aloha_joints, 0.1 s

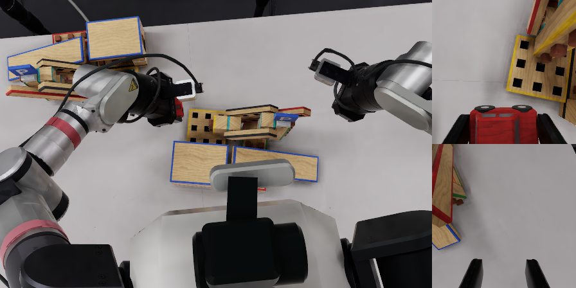R joints -36 -77 43 -110 111 -55 73, 322 -283 175, 15 19 -97, 84 -54 3, 42. L joints -52 36 -50 -67 -103 -53 -24, 368 94 72, 2 -48 -88, -100 -4 0, 66. Camera 82 21 1224, 15 -2 -99, -10 -100 0
[-0.899, 0.621, -0.876, -1.163, -1.790, -0.917, -0.414, 0.75, -0.625, -1.345, 0.758, -1.926, 1.944, -0.953, 1.278, 0.48]

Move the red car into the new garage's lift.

[-0.900, 0.612, -0.897, -1.178, -1.743, -0.972, -0.250, 0.28, -0.625, -1.345, 0.758, -1.926, 1.944, -0.953, 1.278, 0.49]
